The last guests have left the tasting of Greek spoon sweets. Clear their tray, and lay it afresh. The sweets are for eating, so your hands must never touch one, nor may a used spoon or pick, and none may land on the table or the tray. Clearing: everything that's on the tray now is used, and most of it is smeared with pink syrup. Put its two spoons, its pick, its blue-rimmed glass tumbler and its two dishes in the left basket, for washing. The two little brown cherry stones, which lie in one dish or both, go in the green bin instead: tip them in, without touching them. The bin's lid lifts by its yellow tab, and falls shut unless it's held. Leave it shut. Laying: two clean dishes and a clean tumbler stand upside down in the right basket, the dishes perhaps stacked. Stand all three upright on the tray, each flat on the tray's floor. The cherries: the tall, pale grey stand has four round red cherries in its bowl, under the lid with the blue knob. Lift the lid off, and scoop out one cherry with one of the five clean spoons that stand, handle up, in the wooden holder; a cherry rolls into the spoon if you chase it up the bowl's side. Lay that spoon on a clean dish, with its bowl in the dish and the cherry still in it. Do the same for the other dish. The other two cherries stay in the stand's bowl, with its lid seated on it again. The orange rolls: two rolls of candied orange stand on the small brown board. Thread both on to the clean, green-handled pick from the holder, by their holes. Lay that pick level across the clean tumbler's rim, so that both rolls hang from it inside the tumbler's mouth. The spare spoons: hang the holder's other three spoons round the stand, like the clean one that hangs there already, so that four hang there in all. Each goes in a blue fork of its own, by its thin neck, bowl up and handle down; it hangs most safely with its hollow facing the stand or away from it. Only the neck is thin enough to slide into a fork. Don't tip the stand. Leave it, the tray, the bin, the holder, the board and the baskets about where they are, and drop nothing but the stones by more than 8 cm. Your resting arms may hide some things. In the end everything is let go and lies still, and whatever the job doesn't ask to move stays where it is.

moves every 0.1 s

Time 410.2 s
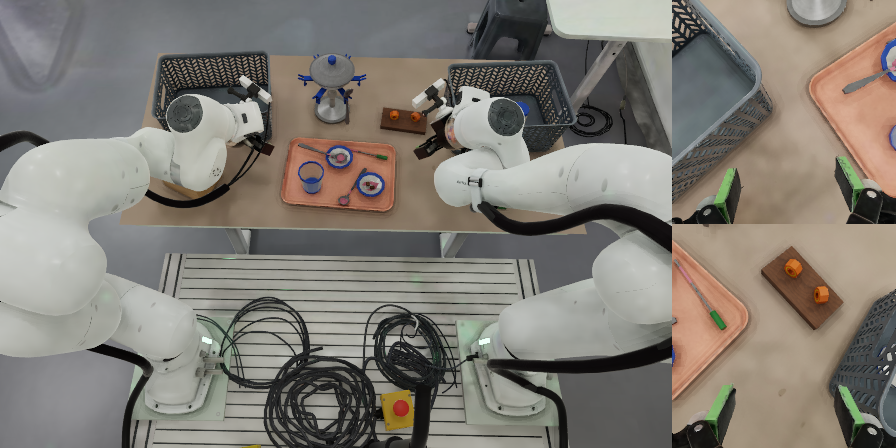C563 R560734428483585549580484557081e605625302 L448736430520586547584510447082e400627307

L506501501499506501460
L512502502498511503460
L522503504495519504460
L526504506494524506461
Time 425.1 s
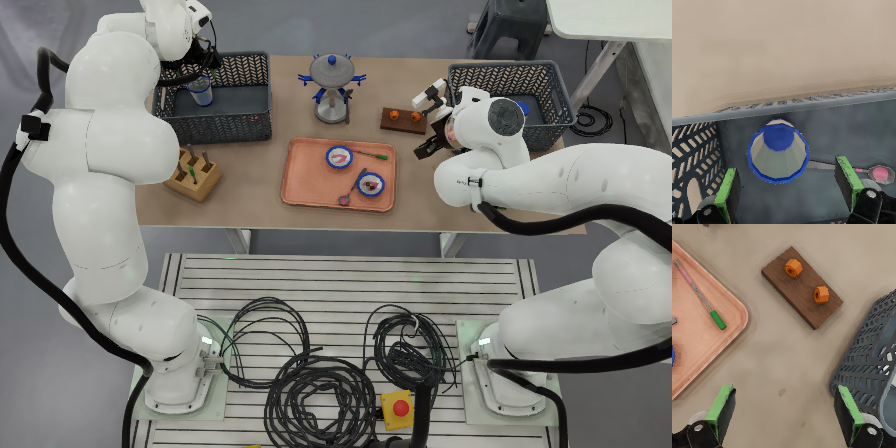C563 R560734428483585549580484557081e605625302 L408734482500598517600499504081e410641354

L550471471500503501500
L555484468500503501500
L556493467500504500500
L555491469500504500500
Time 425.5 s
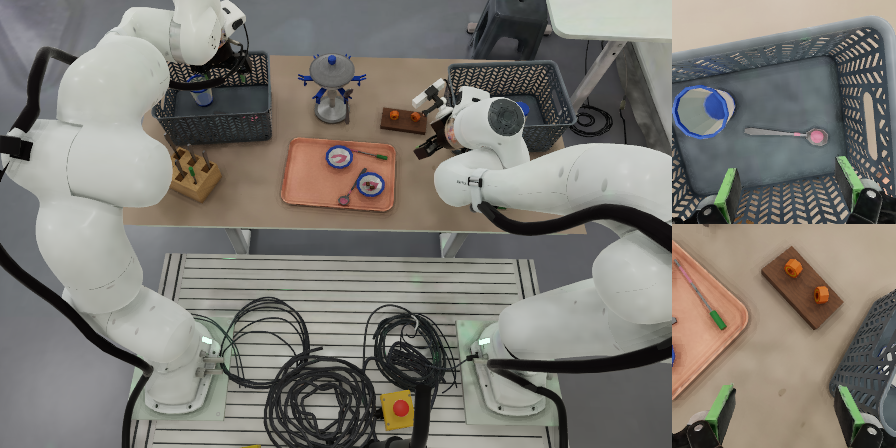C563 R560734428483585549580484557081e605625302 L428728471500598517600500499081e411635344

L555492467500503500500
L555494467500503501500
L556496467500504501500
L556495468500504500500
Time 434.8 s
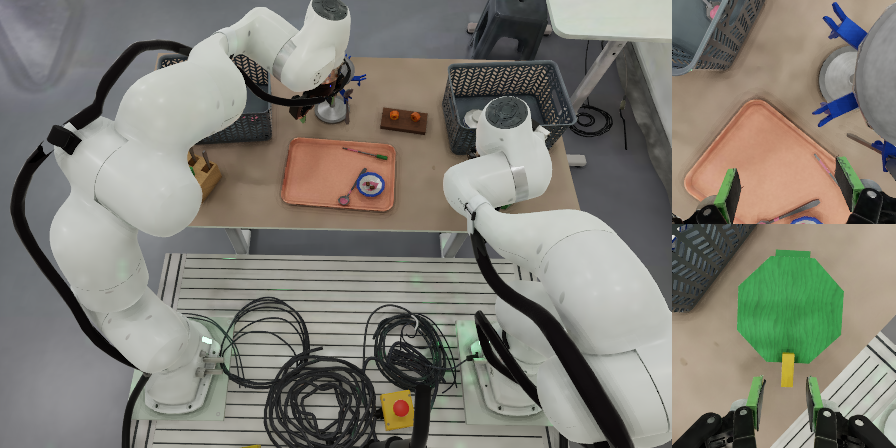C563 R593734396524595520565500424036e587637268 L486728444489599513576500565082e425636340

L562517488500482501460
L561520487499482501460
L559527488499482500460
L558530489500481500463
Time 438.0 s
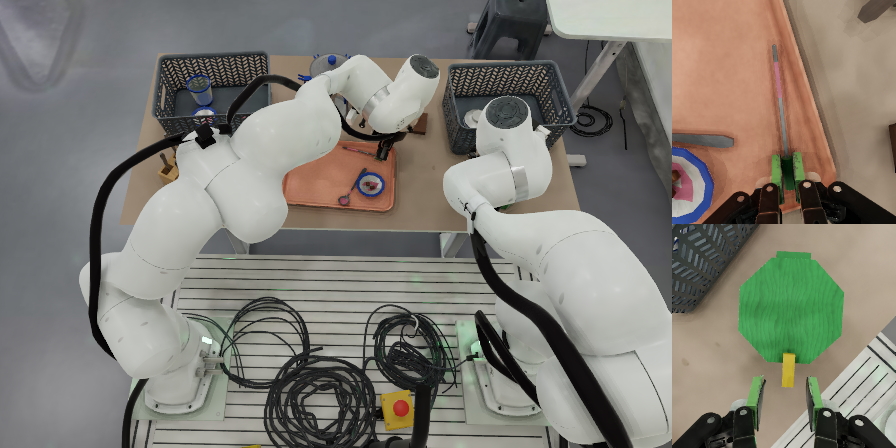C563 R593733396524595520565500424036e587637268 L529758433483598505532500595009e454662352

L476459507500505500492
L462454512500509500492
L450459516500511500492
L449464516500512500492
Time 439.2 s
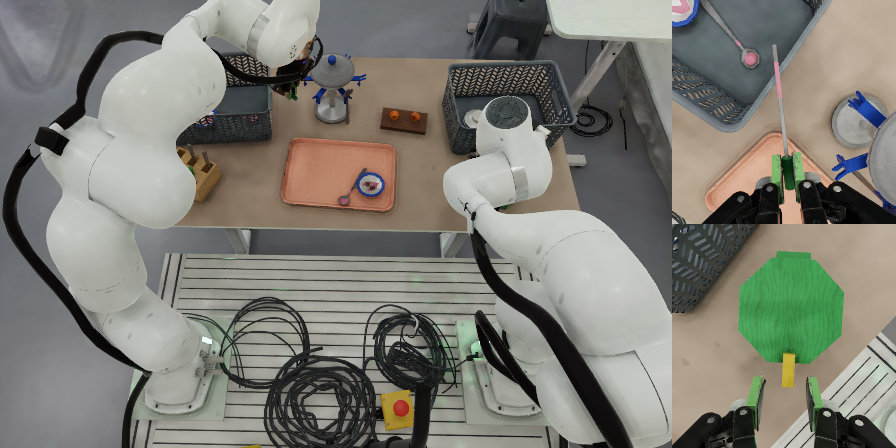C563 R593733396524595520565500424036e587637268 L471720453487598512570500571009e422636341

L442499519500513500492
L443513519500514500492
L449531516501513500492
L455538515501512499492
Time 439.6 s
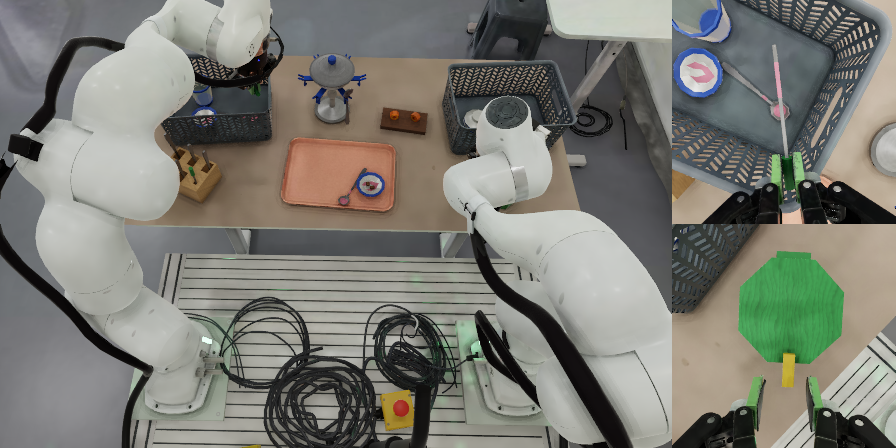C563 R593733396524595520565500424036e587637268 L445727462489598514584501555009e415635342

L461545513501511499492
L464549514500510499492
L480547509500506500492
L493543505
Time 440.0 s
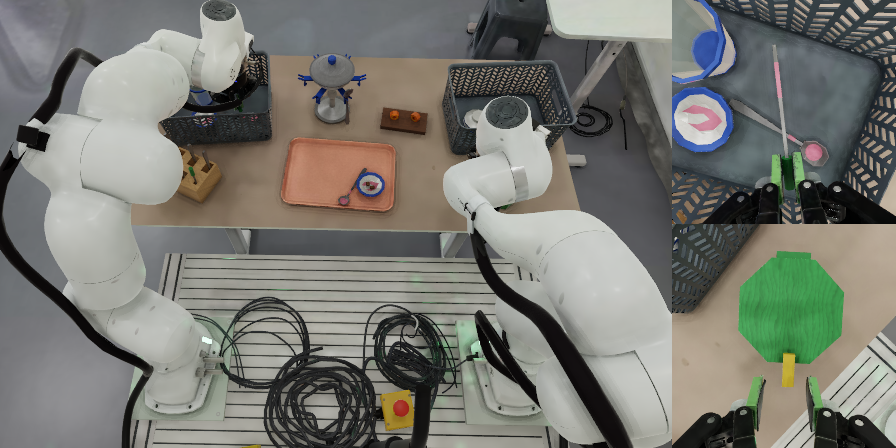C563 R593733396524595520565500424036e587637268 L432747466491599514589501545009e415637348

L503531501
L501523501
L499510502501500499516
L500502502501501499516
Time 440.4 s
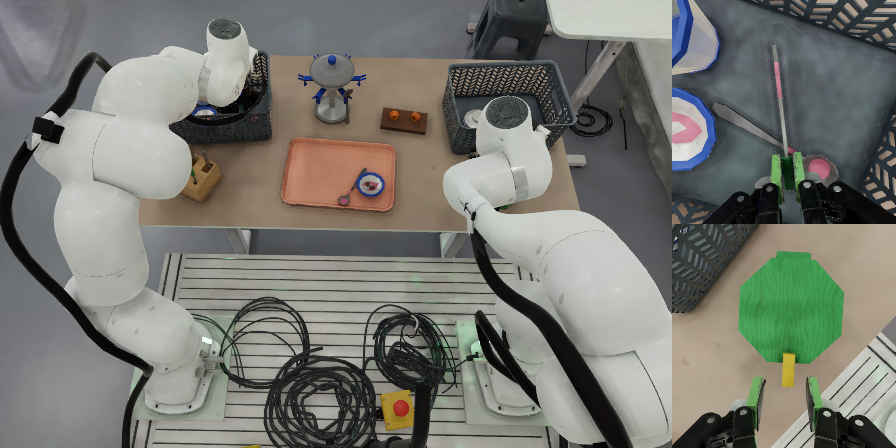C563 R593733396524595520565500424036e587637268 L433756466492599515589501545014e416640351

L500497501500501500515
L500498500500500500507
hold
L500498501
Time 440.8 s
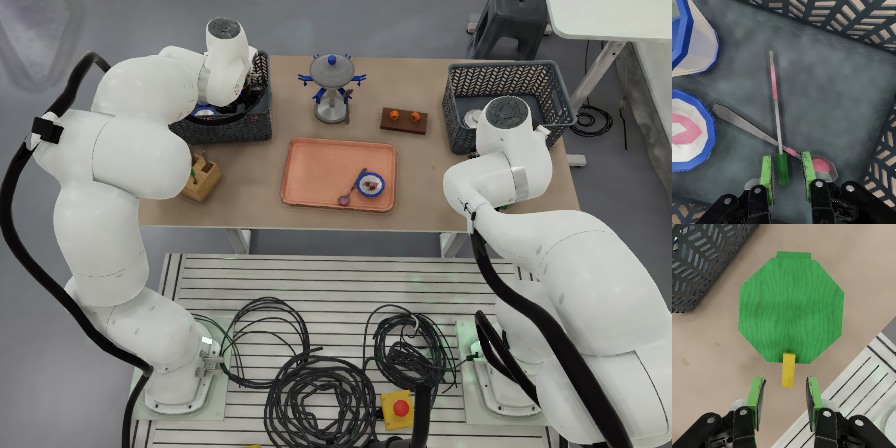C563 R593733396524595520565500424036e587637268 L433756466492598515589500545025e416639351

hold
hold
hold
hold
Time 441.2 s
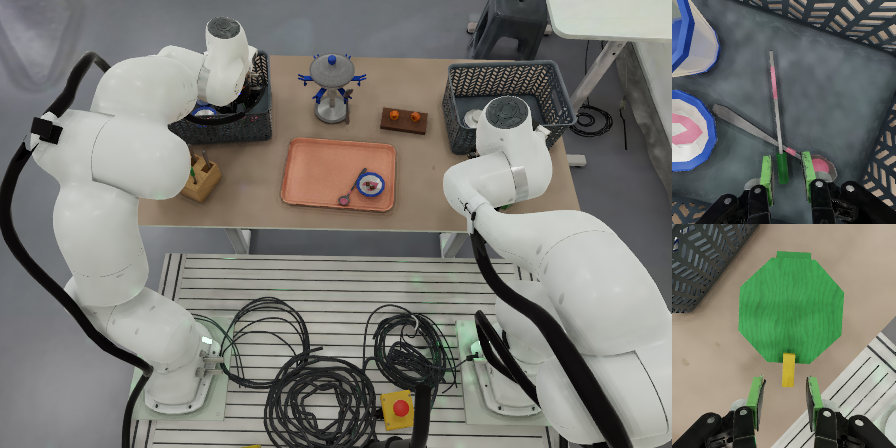C563 R593733396524595520565500424036e587637268 L433755466492598515589500545025e416639351

hold
hold
hold
L500488500
L500476500
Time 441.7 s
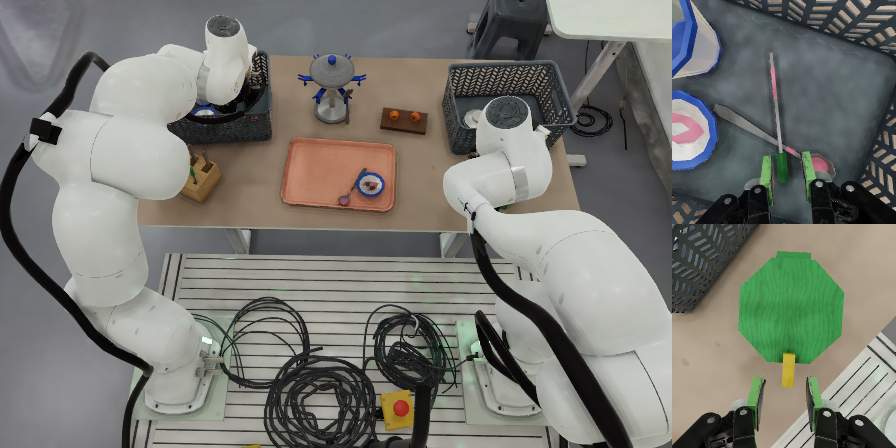C563 R593733396524595520565500424036e587637268 L433753466492598516589500545025e416639350

L500456499
L500447499
L508446495499507500500
L515451491499513500500
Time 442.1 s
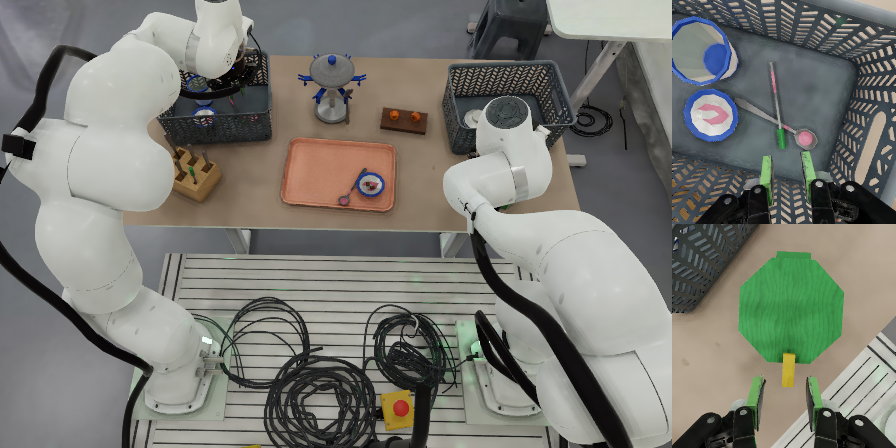C563 R593733396524595520565500424036e587637268 L434731465493598516592501539025e413634342

L534474479499518500500
L547492470499521500500
L556506464499521500500
L553504467500520500500
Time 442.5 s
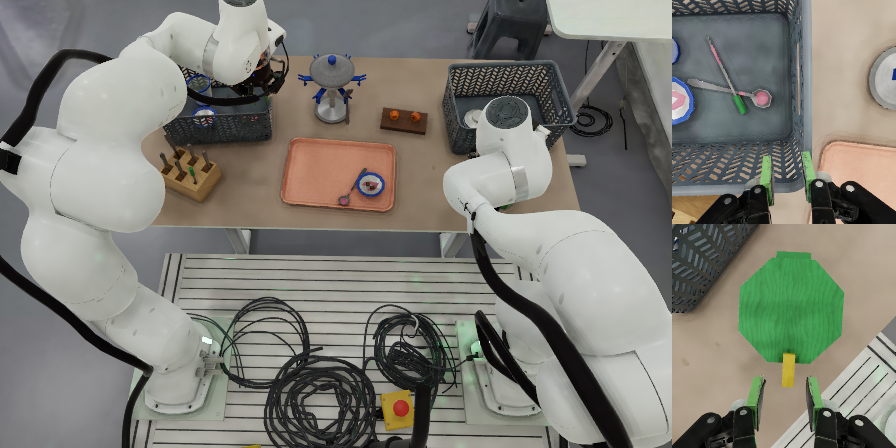C563 R593733396524595520565500424036e587637268 L454727453497599516599501510025e412632335

L550501468500520500500
L551502467500521500500
L552504467499520499500
L552503467499520499500
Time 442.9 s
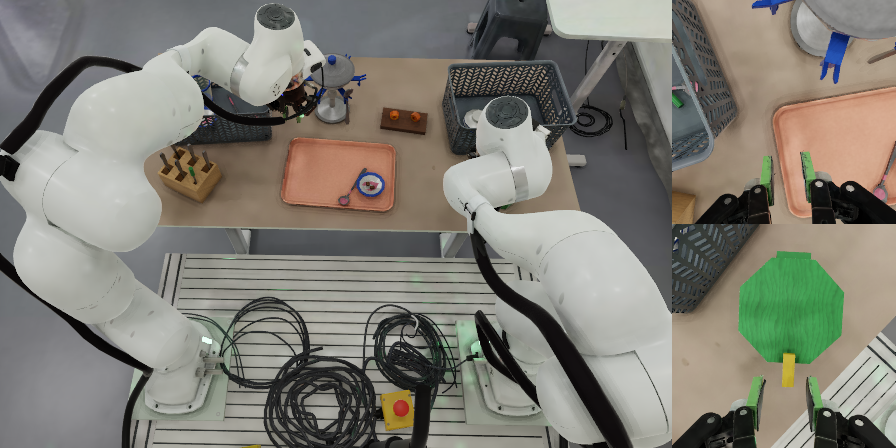C563 R593733396524595520565500424036e587637268 L472728440501599515599502483025e414630330

L552502468499520499500
L552502467499520499500
L552503467499520499500
L553503468499520500500
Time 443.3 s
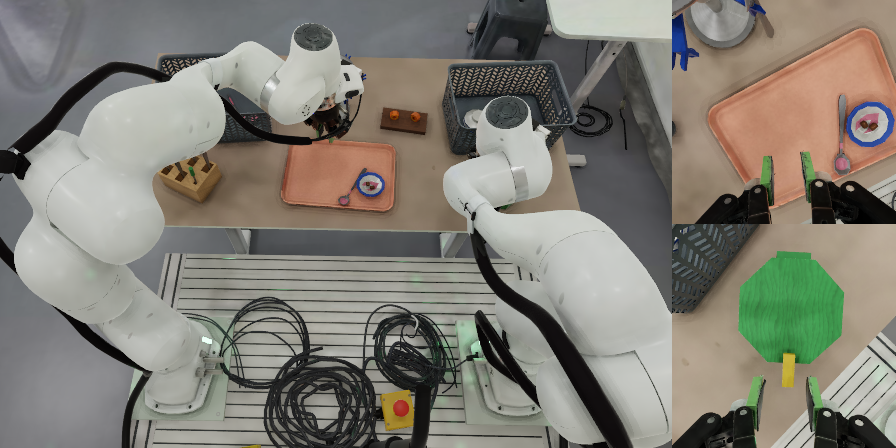C563 R593733396524595520565500424036e587637268 L497728424506599513587502451025e417631328

L554504468499521500500
L554505468498521500500
L547518472498523499540
L541531476498526500540
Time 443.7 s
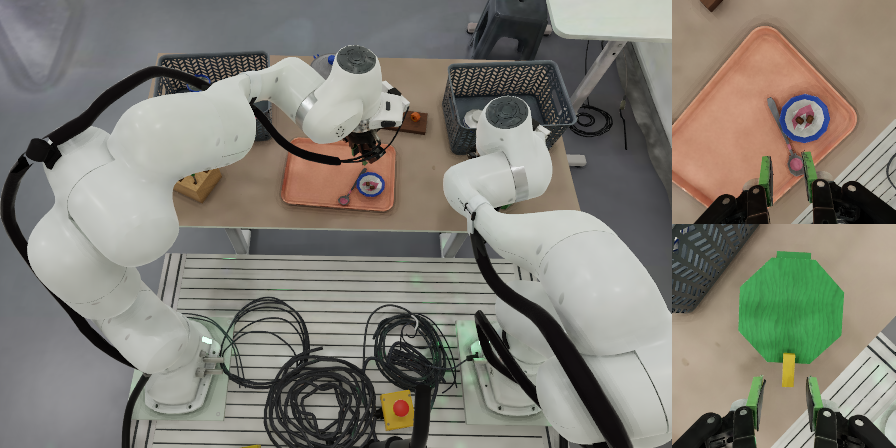C563 R593733396524595520565500424036e587637268 L517733411509599509565501424032e423633330

L523546488499521499540
L509550497499515499540
L500540503500509499537
L502530502500505499528
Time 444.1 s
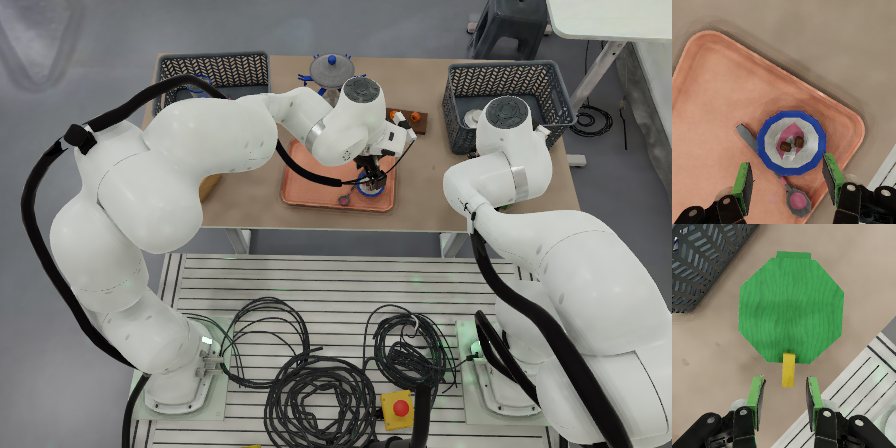C563 R593733396524595520565500424036e587637268 L521751409510599506549500413067e429636336

L504513500500502499519
L501505500500501500510
hold
hold
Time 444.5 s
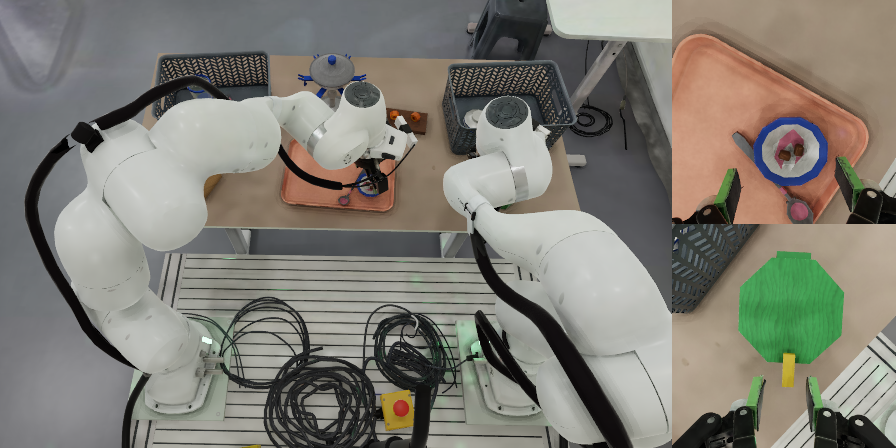C563 R593733396524595520565500424036e587637268 L521753409511599506548500412082e430637337

hold
hold
R499506497500501500500 L502505499500504499500
R498511495499503500500 L504509498500508499500
R499514497 L505513498499507499500
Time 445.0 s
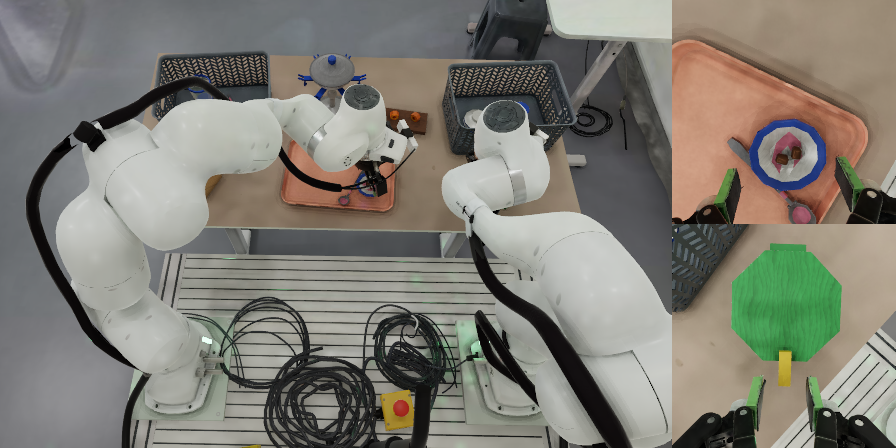C563 R592736394524595519563500422036e587637269 L522755408511599505542500409082e431638338

R500512501 L504514500499504500500
R502512503 L503512502
R503512502 L503512502
R501507502501500500465 L502507501501500499460
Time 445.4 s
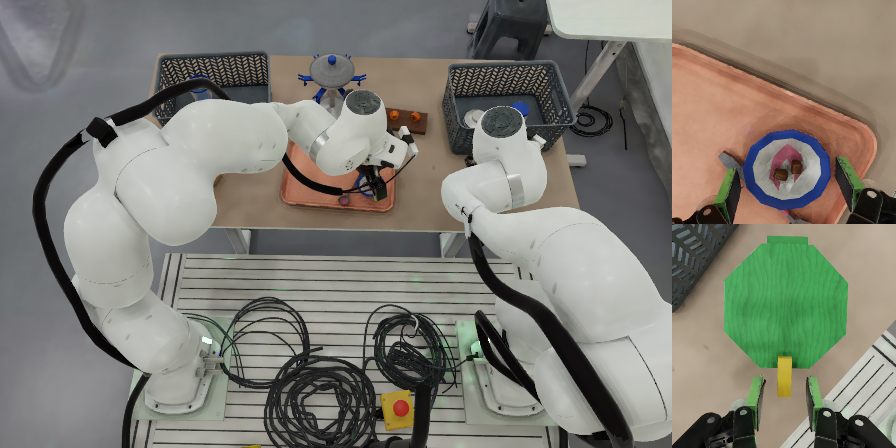C563 R593740395524595519563500422035e586636271 L523760409511599504540499408081e433639340

R500502501500500500465 L501503501501500499460
R499500500500500500467 L500500500500500500460
R500500500500500500476 L499500500500500500460
R500500500500500500486 L500500500500500500460
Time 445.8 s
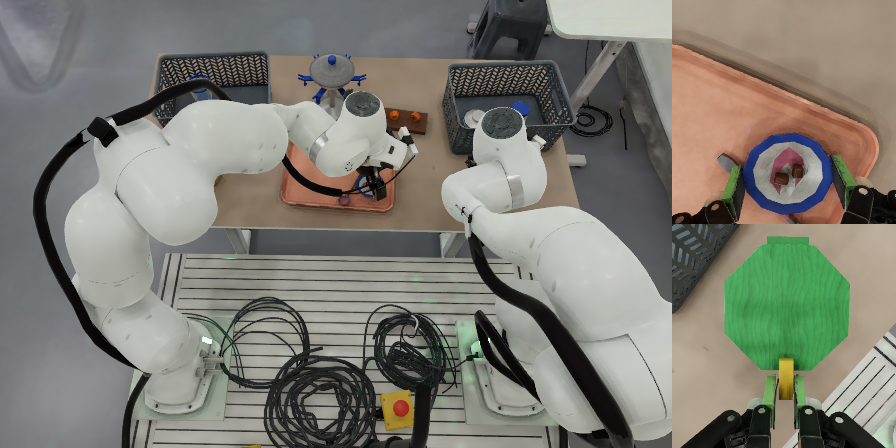C563 R593741395524595519563500422013e586636272 L523760409512599505539500408074e433640340

R500500500500500500487 L500500500500500500460
R500500500500500500488
R500492501495500506488 L501487500
R501485501491500511490 L503474499
R503476503485500518490 L518465492500498500490
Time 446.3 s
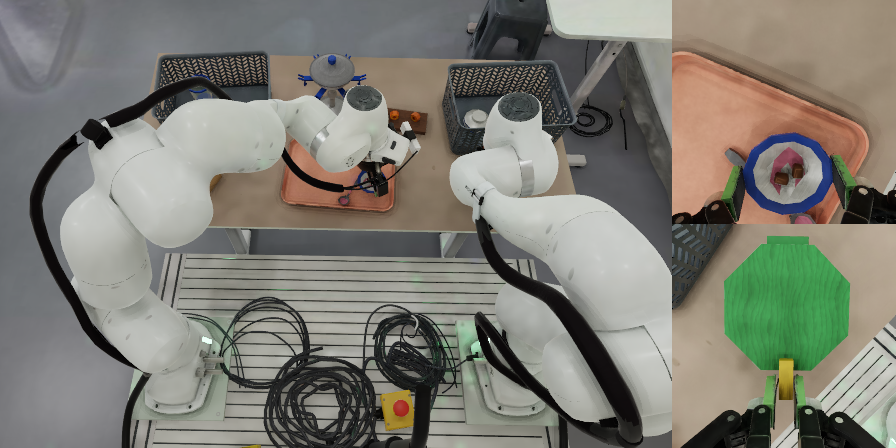C563 R594737395514598512563500422013e590634275 L524753409512599505540500408074e432639339

R504473504484500519490 L532468485500496499490
R506472506483500520490 L546480479501496498490
R508473508483500520490 L549487480501496498490
R510475510483499520490 L549489481501495499490
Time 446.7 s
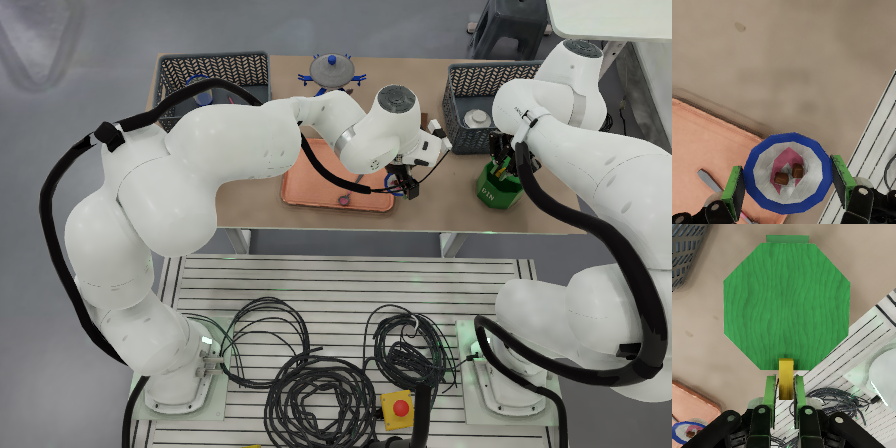C563 R596726397485598488562500422013e597628291 L542745400515599507545500411074e436640337

R511476511483499520490 L550487481501495499490
R513478513484500520490 L550486481501495499490
R514479514484500520490 L550487481501495498490
R516481516484500520490 L551488485501496498490
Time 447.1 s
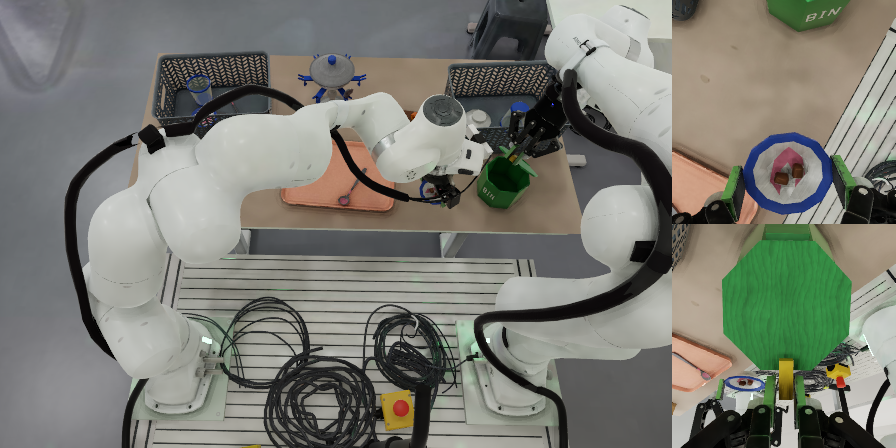C563 R602717402458585467562500422013e607626313 L563739391517598510551499414074e446645337

R518483517483499520490 L553488488502496497490
R520486518484499520490 L550490499503497497490
R521489519484500520490 L548494508504498496490
R518493517488500516490 L543498520504498495490
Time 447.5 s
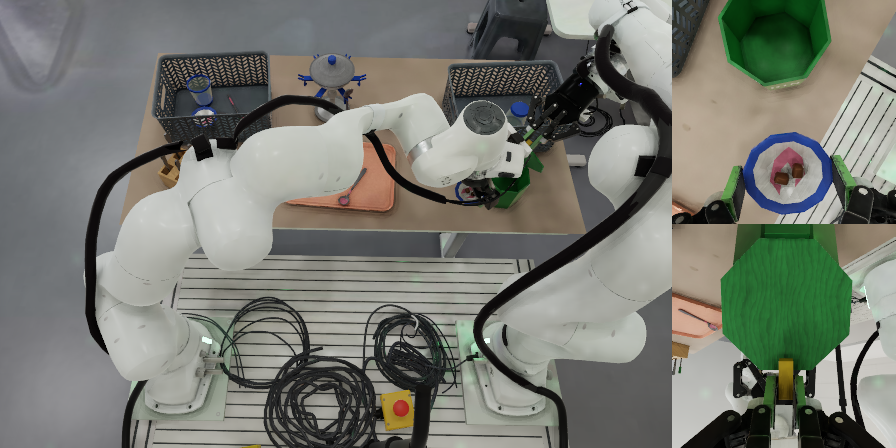C563 R609711408437559450562500422013e618632337 L583736391523596514554500416074e457655338

R515497514490499512490 L541499525504499494490
R508501508496499505490 L536500524504500494490
R502502504 L532501521505500493490
R501503502 L528502517505500493490
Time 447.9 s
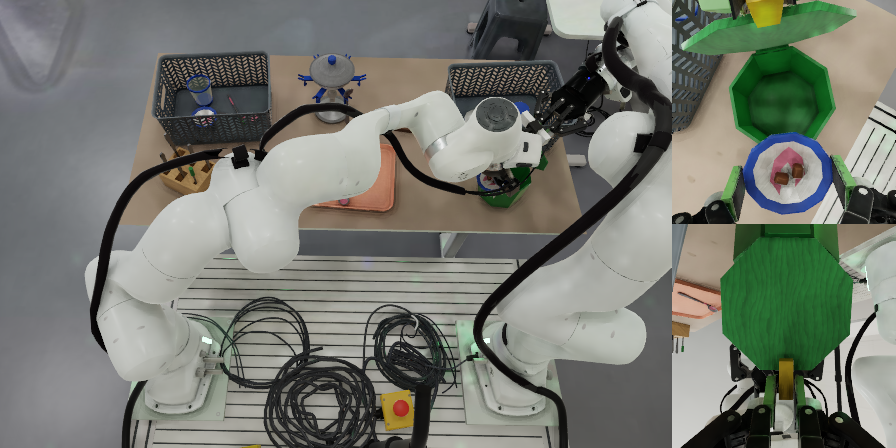C563 R612710410433550446563499422013e623637346 L597736400532593520555499416074e465668342

R500503502 L525502516505500493490
R501503502 L523502515505500493490
R501504502 L522503514506500492490
R501504502 L519506511508500489490
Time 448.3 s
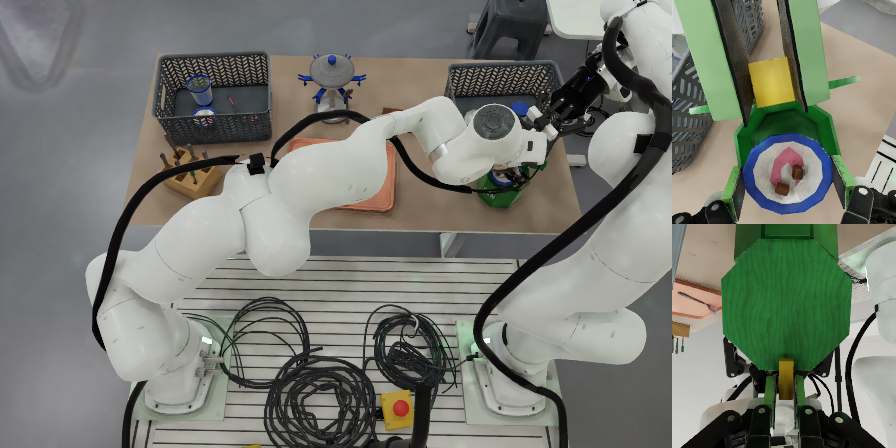C563 R612710410433551446563499422012e622637346 L606737406542586527555499416074e468674343

R501504502 L516507509510500487490
R501504502 L510506506512500483490
R501504502 L506502504513500481490
R501504502 L503499502514500480490
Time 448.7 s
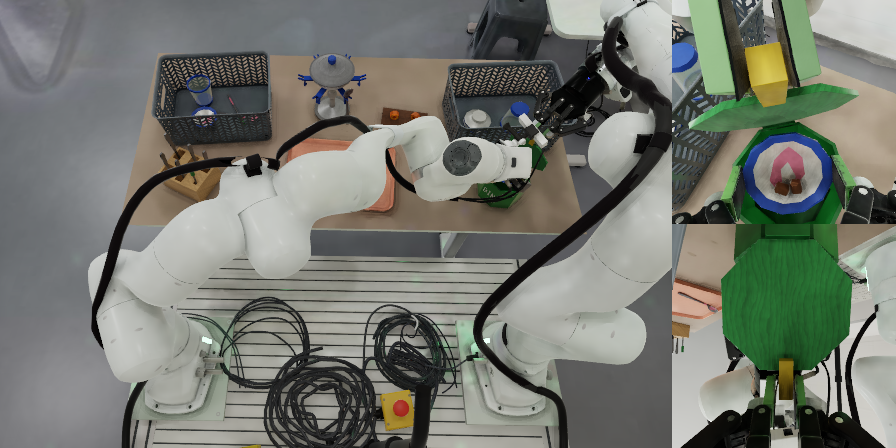C563 R612710410433551446563499422012e622637346 L611739409562568540554500416074e469673340

R501504502 L502499502513499481490
R501504502 L503497500511499484490
R501504502 L503497500509500488490
R501504502 L502497502507499490490
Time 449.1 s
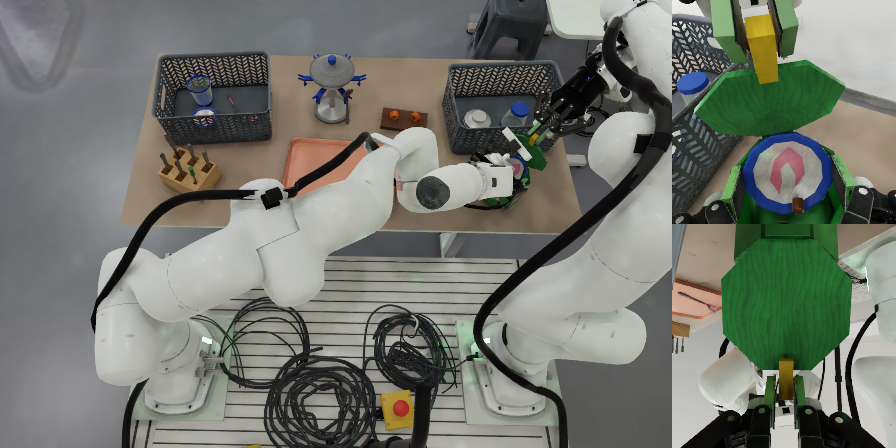C563 R612710410433551446563499422012e622637346 L612738409574547548554500416074e475678330

R501504502 L501496503507499490490
R501504502 L502497501508500489490
R501504502 L502496499508500489490
R501504502 L501497501505500493490
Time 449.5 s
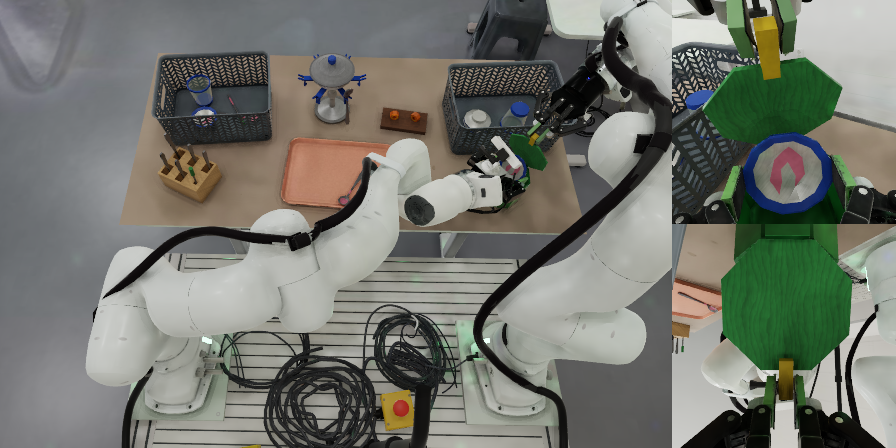C563 R612710410433551446563499422012e622637346 L612738410580532551554500416074e480687322

R501504502 L501497501502500498490
R501504502 L501494501
R501504502 L501495501
R501504502 L501500498
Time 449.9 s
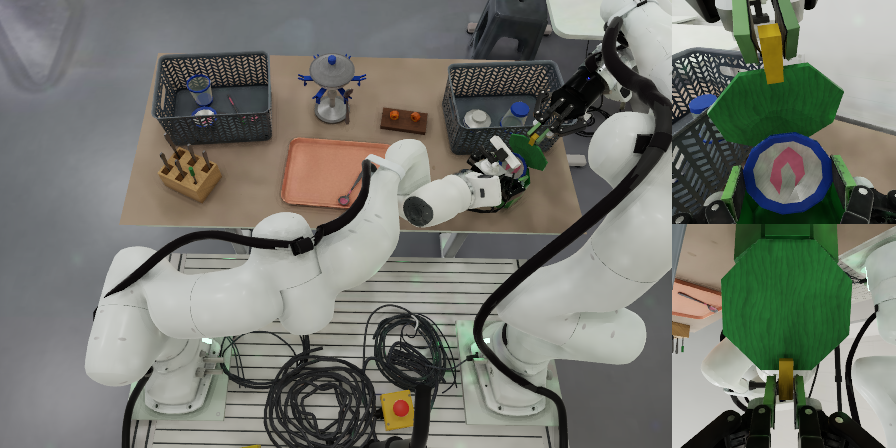C563 R612710410433551446563499422012e622637346 L612737410580531552554500416074e480689321

R501504502 L501501498
R501504502
R501504502
R501504502
R501504502
R501504502
R501504502
R501504502
R501504502
R501504502
R501504502 L497493499496500505490
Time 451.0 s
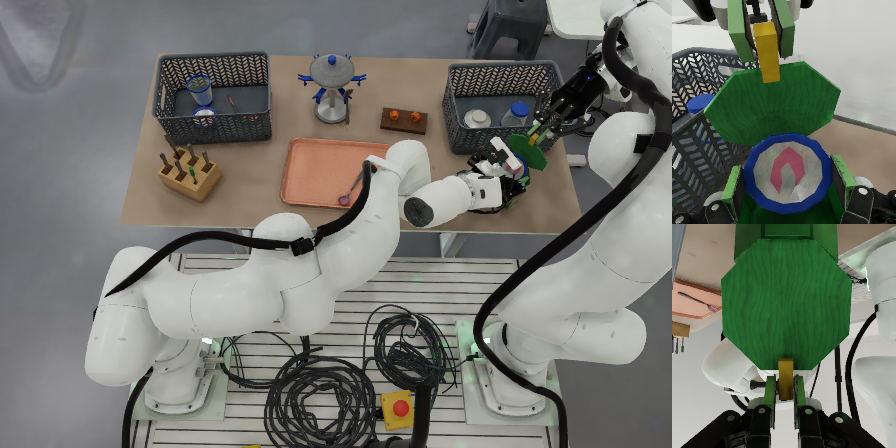C563 R612710410433551446563499422013e622637346 L612737410579532552554500416074e479686322

R501504502 L495486497492500511490
R501504502 L489482493490500515490
R501504502 L485485492491501514490
R501504502 L484501486490501514490
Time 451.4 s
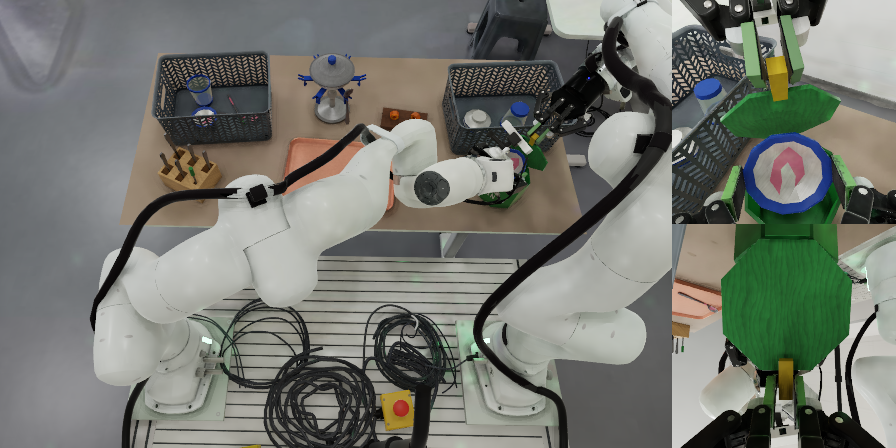C563 R612710410433551446563499422013e622637346 L608732407571553547556500417074e469667330

R501504502 L486498487490502513490
R501504502 L470491480487501520490
R501504502 L455495468483501526490
R495507497506500494490 L444497458480502529490
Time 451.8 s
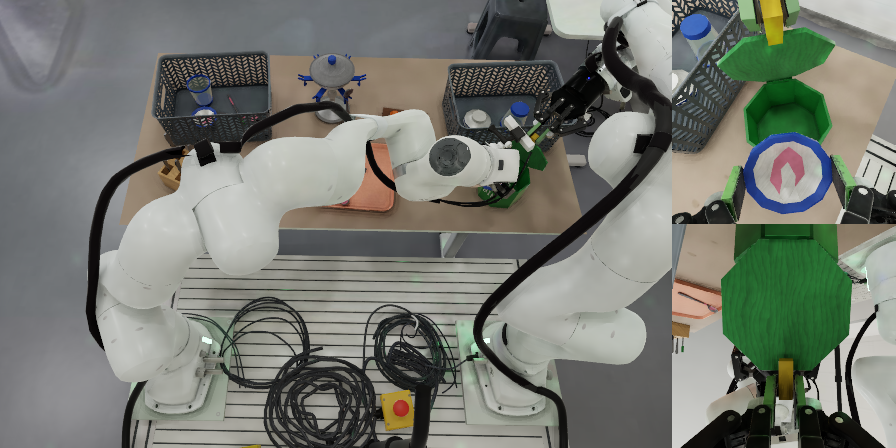C563 R612710410433551446563499422013e621636343 L593731398549580534556501417074e456653337

R489509493511500488490 L446495460481501526490
R480515485518500480490 L443496472481501523490
R475517481520500477490 L441494479481501521490
R476522479521500476490 L439490498481501515490
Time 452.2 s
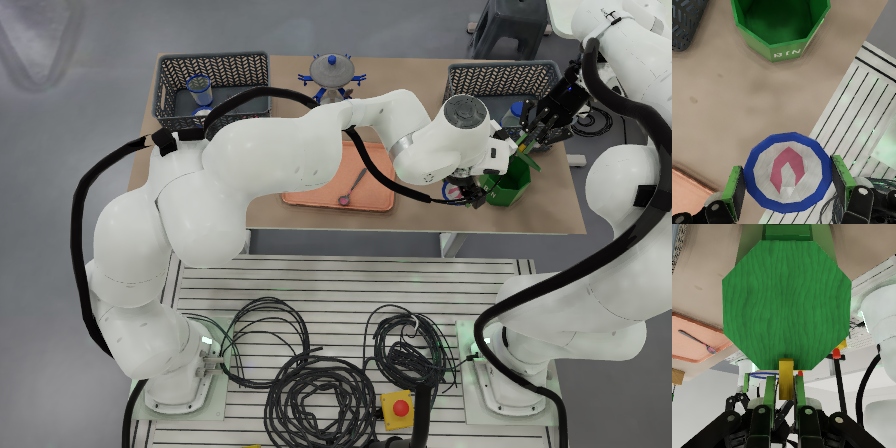C563 R605715405453579461563500422012e610628322 L568730387519598508556496417074e446645336

R477523480520500476490 L440489512482500511490
R480526483520501477490 L441490523483500506490
R482527484520501476490 L442490523484500505490
R485530487520500476490 L444488524484499504490
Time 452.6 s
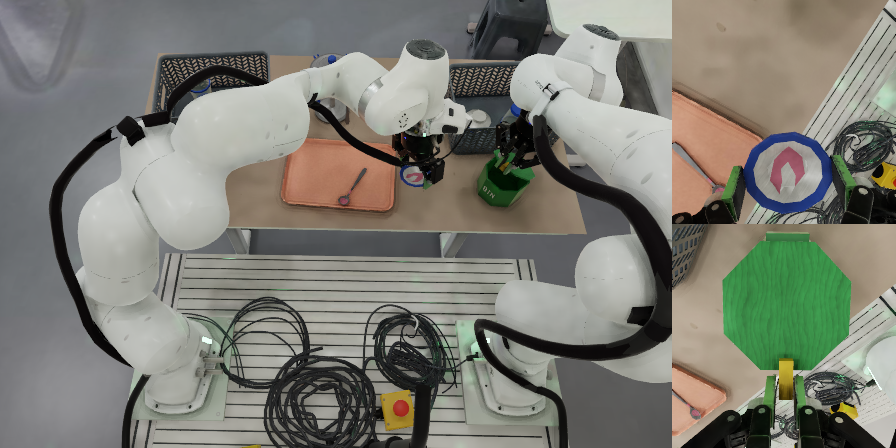C563 R597726399484598487563500422012e600627293 L543727396509598484558482421074e438643342

R487531489520500475490 L443489524484499505490
R492529493518500479490 L444489526484500505490
R495526494516500482490 L444489526484500505490
R498519497512500487490 L445489526483500506490
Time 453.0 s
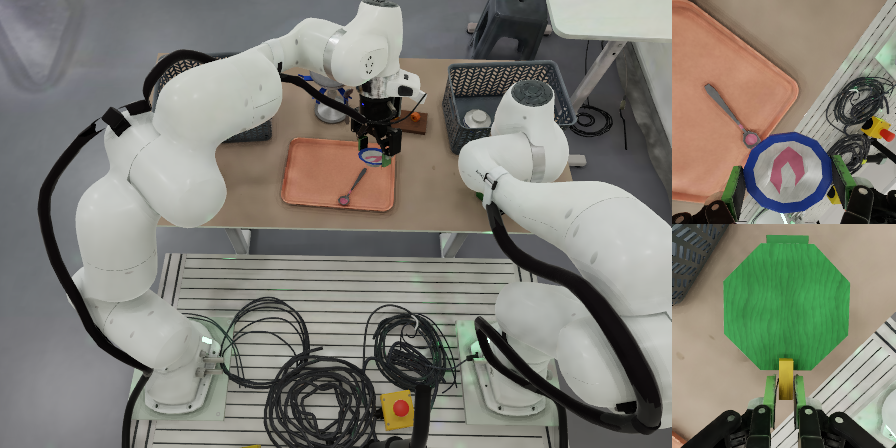C563 R593737396513598511563500422012e593632276 L519724407502592461561468427074e433645350

R499515499509501489490 L444489527483499505490
R500507499504501494490 L444489528484499505490
L444489527485499505490
R501499500500500500518 L444488527490499504490
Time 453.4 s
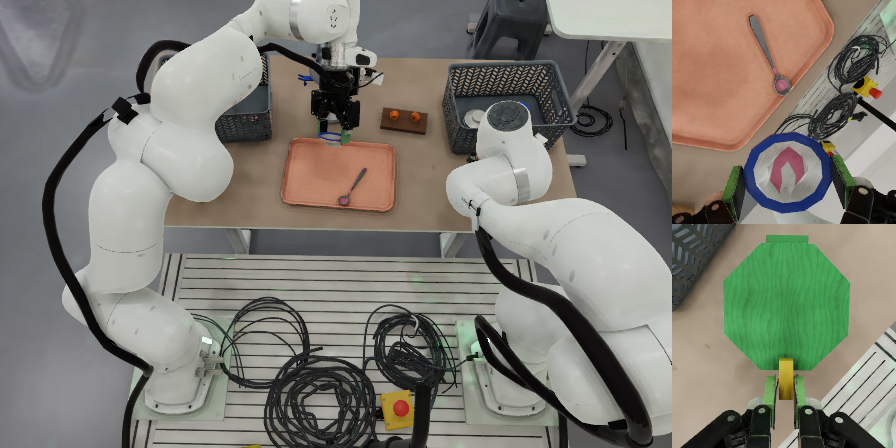C563 R593740395521596517562500422012e590634274 L495721418496581441565458437074e431653362

R501499500500500500518 L445488528494498503490
R501499500500500500518 L442489528501498502490
R500500500500500500510 L441489528506497501490
R500488502500499500500 L442491528512496500490
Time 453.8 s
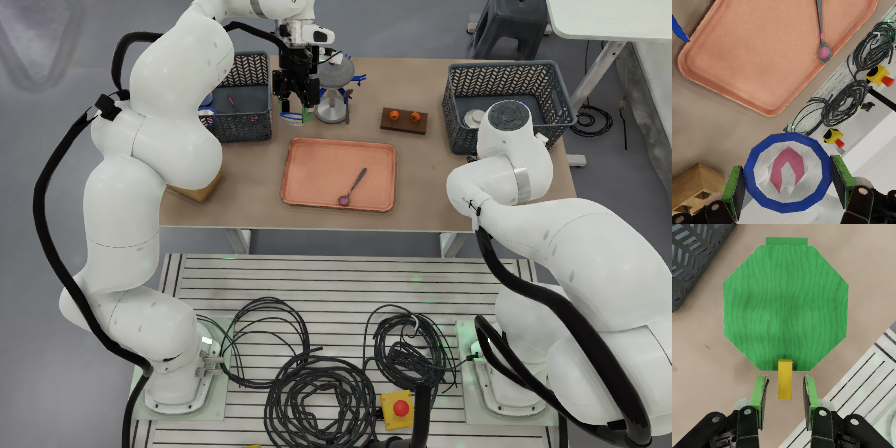C563 R593739396521596517563500422030e590634274 L472717431498582443569460439074e424652364

R501476505500498500500 L441492526515496500490
R506468521501491500500 L441497525517496500490
R511471535501485499500 L442503526517496499490
R517483550501481499500 L443513526517496499490
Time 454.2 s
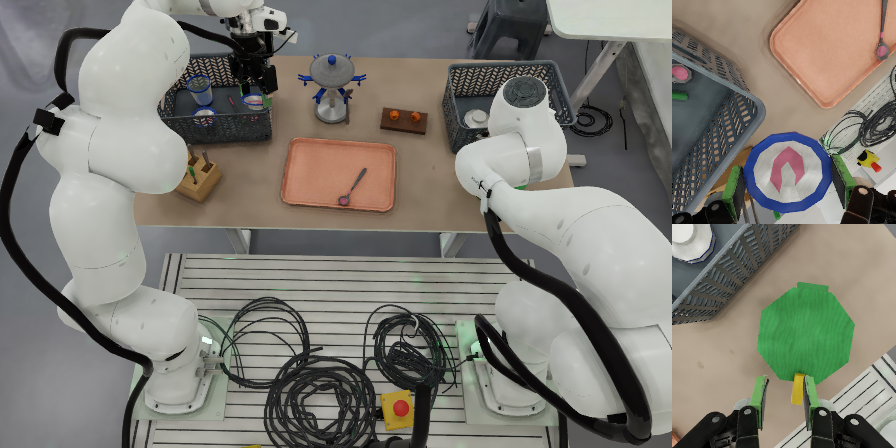C563 R596728406519596522574501433030e592633277 L448717443502593464573474437074e414641354

R517489556501478499500 L443518526517496499490
R516492558502477500500 L447525524517496499490
R516491556502477499500 L448528524517496499490
R515490556502477499500 L448531524517496499490
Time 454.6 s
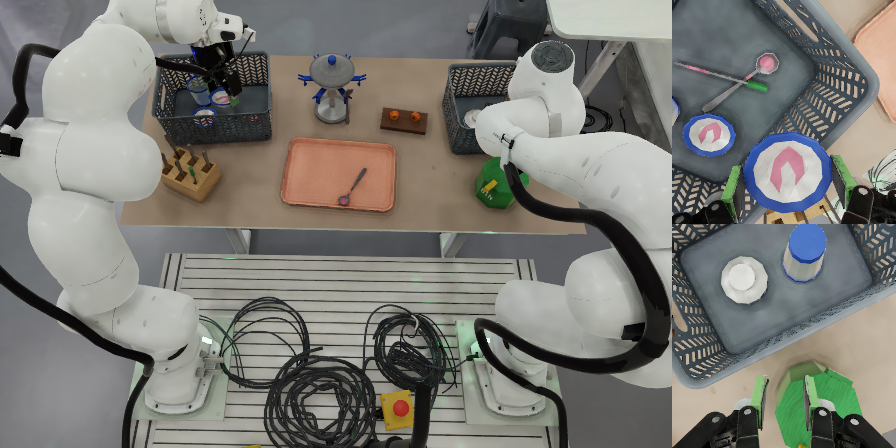C563 R603723429511595530593501462030e598627296 L426727454507599487577487437074e407635346

R514491557502478499500 L450531524517496500490
R513492552501480500500 L453534522516496499490
R511493546501482500500 L457537521514497499490
R507494533501486500500 L475541513509498499490
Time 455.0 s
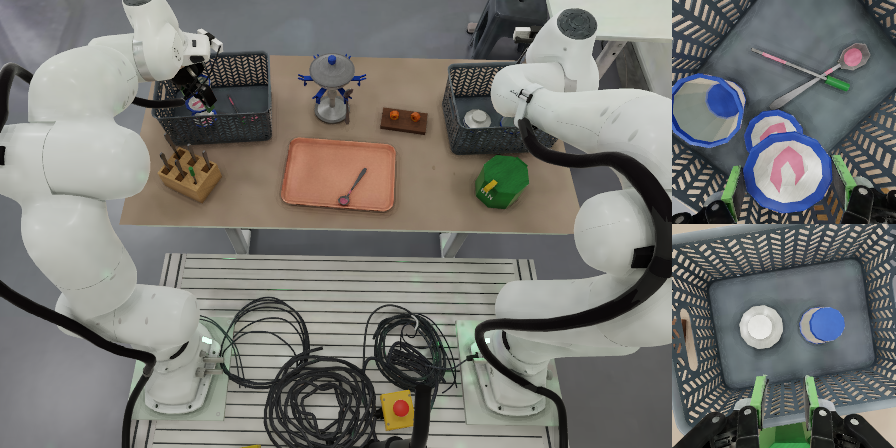C563 R609720448504594534599500489030e604626312 L407743463508599508580498440074e403635345

R505496523501491500500 L492542506504500500490
R501500510500496500500 L504532502
R499501504 L501523503
R498501500 L499508502500500500514
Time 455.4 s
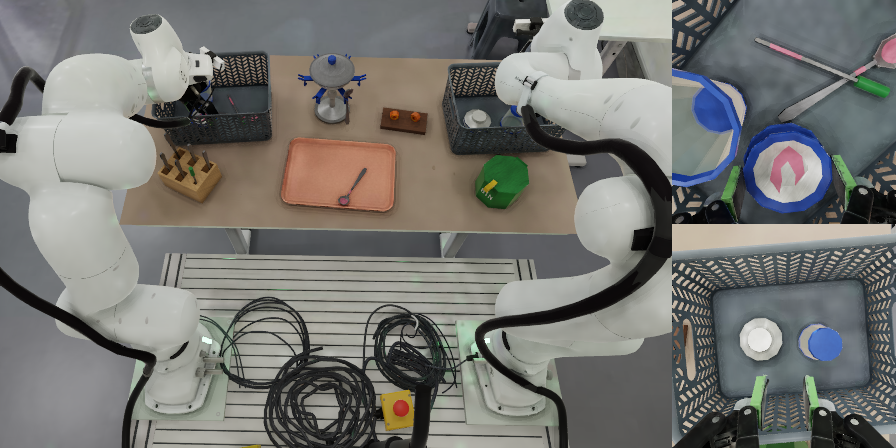C563 R611719453502594534600500495030e605626316 L406755463508599510580499440074e403638350

L500501501500500500508
L501500499500500500508
hold
hold
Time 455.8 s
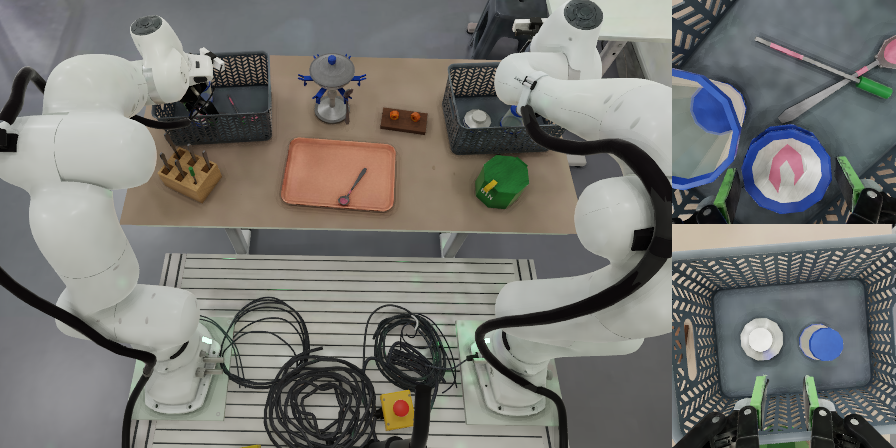C563 R610719453502594534600500495030e605626316 L406756463508599510581499441082e403638350

L500498501
L500498501
hold
hold
